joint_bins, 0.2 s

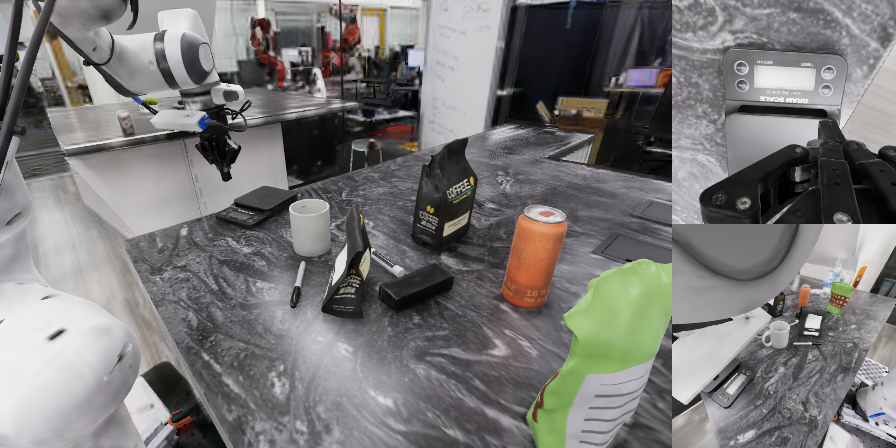R joints 17 2 24 -115 -5 123 31, 453 375 111, 12 2 -99, -21 98 0, 0. Camera 27 -371 386, 66 60 -46, 66 -75 -3

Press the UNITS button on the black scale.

129 132 128 124 126 135 132 0
